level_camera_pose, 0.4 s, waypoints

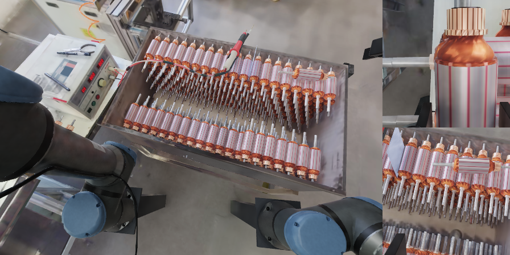R 389 309 261, 6 86 51, 99 -1 -11, 88. L -631 665 181, 0 100 0, 32 0 95, 54. Camera 793, -4 94 34, 100 4 0
R597577315506586551599499489088 L342666295500600500532500595054

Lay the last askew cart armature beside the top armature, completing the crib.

L349653294500600500532500595054
